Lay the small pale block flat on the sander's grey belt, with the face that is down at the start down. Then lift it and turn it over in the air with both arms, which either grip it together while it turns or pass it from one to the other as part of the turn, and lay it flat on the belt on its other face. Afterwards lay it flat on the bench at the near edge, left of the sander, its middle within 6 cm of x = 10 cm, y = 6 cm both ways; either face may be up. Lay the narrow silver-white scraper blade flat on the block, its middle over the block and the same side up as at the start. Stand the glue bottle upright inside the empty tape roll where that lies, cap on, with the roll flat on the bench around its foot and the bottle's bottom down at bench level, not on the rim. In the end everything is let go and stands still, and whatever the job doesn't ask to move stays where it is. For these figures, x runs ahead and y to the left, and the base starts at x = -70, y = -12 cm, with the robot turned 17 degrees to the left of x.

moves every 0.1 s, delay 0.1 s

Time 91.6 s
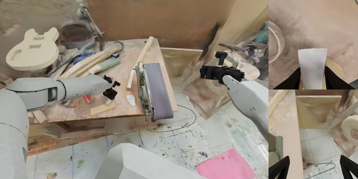C558 R604644372506565576600501492078e629609226 L454728373502600503578500437038e403605304 E524558

L483491484501518499500
L477496480501518501500
L477498478500517501500
L478500477500517501500
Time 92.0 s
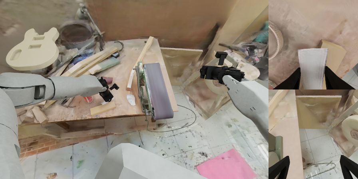C558 R604644372506565576600501492078e629609226 L449725367506600504558500419038e395597304 E524558

L480501479500517500500
L484500483500516500500
L488498491501511500500
L495502498501505500500
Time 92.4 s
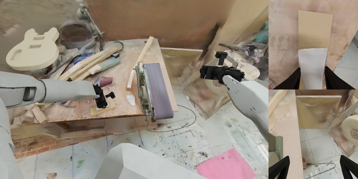C558 R604644372506565576600501492078e629609226 L442728356505600502537499407038e389594302 E524558

L497506499
L497509498500502500500e501509493
L498509496e501510493
L496510491
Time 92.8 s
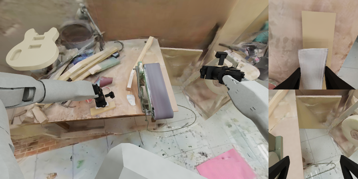C558 R604644372506565576600501492078e629609226 L441728359507600504534502406038e389594301 E524558

L495511489
L497509495
L500506499
L501504499
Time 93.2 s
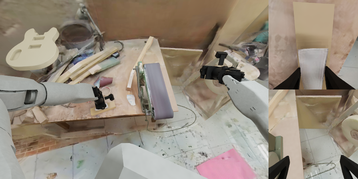C558 R604644372506565576600501492078e629609226 L440732356506600503533501406038e390596300 E524558

L500504499
L499503499
hold
hold
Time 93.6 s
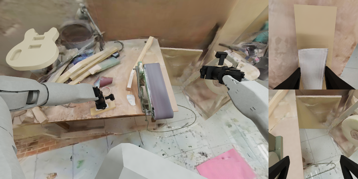C558 R604644372506565576600501492078e629609226 L440733357506600503533501406038e390597300 E524558

L499500498
hold
hold
hold
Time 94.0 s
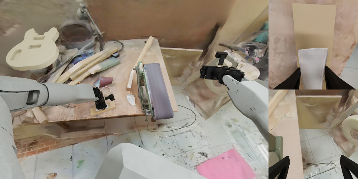C558 R604644372506565576600501492078e629609226 L440733356506600503533501406038e391597300 E524558

hold
L501499500500500500517
L501499500500500500517
L500499500500500500511
hold
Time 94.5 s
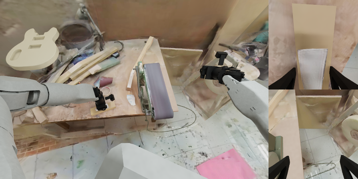C558 R604644372506565576600501492078e629609226 L440733356506600503533501406053e391598300 E524558

hold
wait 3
L498486499501500500518
L497474498501499499518
L491474497506496494510
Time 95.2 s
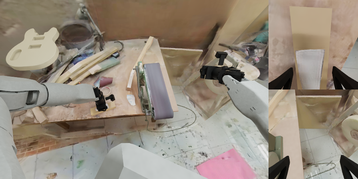C558 R604644372506565576600501492078e629609226 L442732355507600502533500405066e389596300 E524558

L482481499512492491500
L475488491512491490500
L472495480510491490500
L477494481510492489500
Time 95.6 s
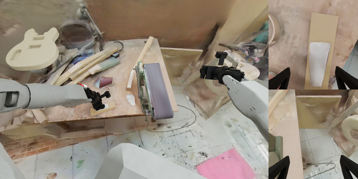C558 R604644372506565576600501492078e629609226 L438724357520596521544510411071e379589294 E524558

L480491487511492489500
L481489491512491489500
L482488494512491489500
L481489492512492489500
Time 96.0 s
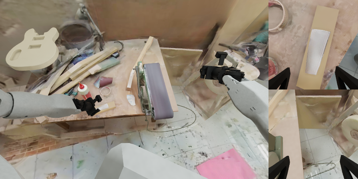C558 R604644372506565576600501492078e629609226 L431721352532586540557516419071e371585286 E524558

L481490492512492489500
L480492492511492489500
L481493493511492489500
L481493496512491489500e495505486
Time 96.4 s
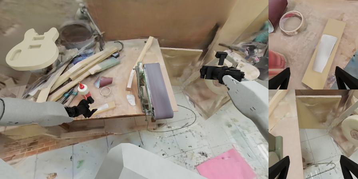C558 R604644372506565576600501492078e629609226 L426716351541570559569519430071e367583282 E524558

L480494498512491489500e497507486
L479494497513490488506
L480498494511491488506
L483500495510492489507
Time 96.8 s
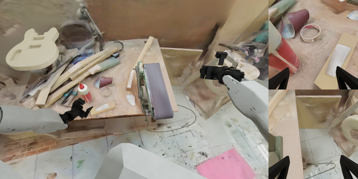C558 R604644372506565576600501492078e629609226 L418712352542549576581518444074e367586277 E524558

L484497501512492489500
L484496504512492489506
L484496505512491488500e504532463
L485497504511492489505e504542439
